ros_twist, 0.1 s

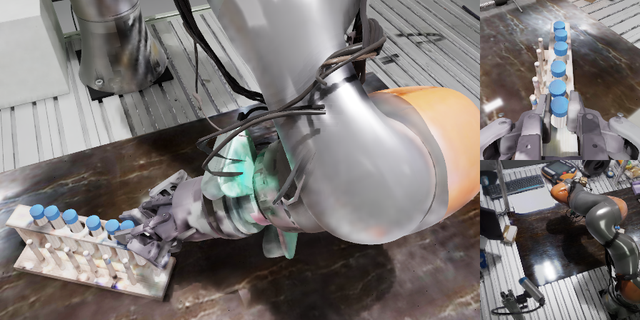R 517 -95 110, -48 -66 -57, -81 59 0, 18. Camera 866 -88 607, -60 27 -75, 41 91 0

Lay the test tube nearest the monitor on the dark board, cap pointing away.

twist: {linear: {x: -0.006, y: 0.000, z: 0.062}, angular: {x: 0.00, y: 0.04, z: 0.01}}
gripper: {position: 0.000}
